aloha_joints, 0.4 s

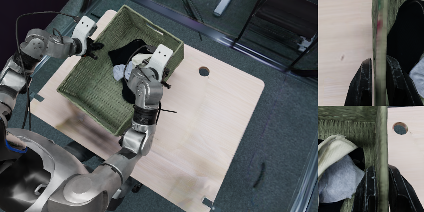R joints -61 -10 -1 14 64 71 -62, 428 -101 160, 72 -9 -69, -10 -99 2, 9. L joints -56 47 -17 6 -87 70 42, 404 159 153, 70 -10 -71, -13 -99 1, 11. Camera 123 -249 762, 28 16 -94, 49 -87 0
[-0.985, 0.818, -0.291, 0.111, -1.527, 1.224, 0.726, 0.13, -1.069, -0.177, -0.018, 0.251, 1.115, 1.245, -1.090, 0.11]

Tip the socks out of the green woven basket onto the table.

[-1.015, 0.776, -0.289, 0.072, -1.488, 1.161, 0.759, 0.00, -1.100, -0.252, -0.005, 0.208, 1.085, 1.217, -1.012, 0.00]
